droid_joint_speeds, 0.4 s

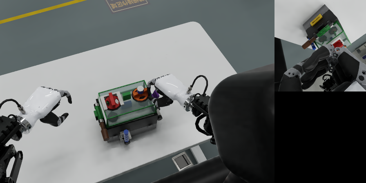R joints 28 -28 31 106 -118 -7 -42, 438 -67 169, 32 81 -49, 88 -5 48, 0, tips -66 121 182, -75 150 201, -73 119 151, -92 124 140, -112 129 130. L joints -64 55 1 -75 80 17 -32, 455 199 236, -11 -68 -73, 72 -56 41, 30, tips 49 113 185, 52 179 195, 53 126 143, 74 131 135, 94 134 126. Camera -26 173 968, 51 -22 -83, -39 -92 0

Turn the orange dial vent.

[-0.10, 0.06, 0.14, -0.01, -0.07, 0.10, 0.06, 1.00, 0.000, 0.000, 0.000, 0.000, 0.000, 0.000, 0.000, 0.000, 0.000, 0.000, 0.000, 0.000, 0.000, 0.000, 0.000, 0.17, 0.20, -0.06, -0.06, -0.53, -0.23, 0.03, 0.61, 0.000, 0.000, 0.000, 0.000, 0.000, 0.000, 0.000, 0.000, 0.000, 0.000, 0.000, 0.000, 0.000, 0.000, 0.000]
